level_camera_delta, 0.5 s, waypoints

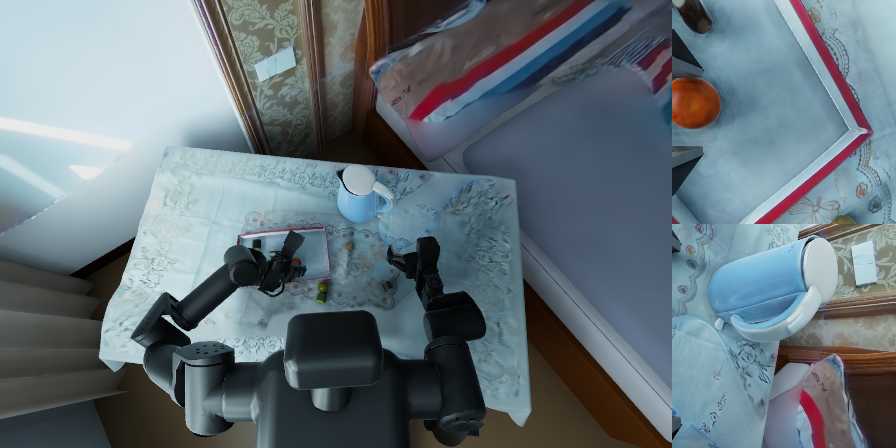R 202 999 304, -14 55 82, 99 1 17, 107. L -152 1175 278, 19 92 33, 88 0 -48, 52. Camera 1219, -1 94 34, 100 1 0

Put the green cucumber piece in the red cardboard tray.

L538470446502489500506
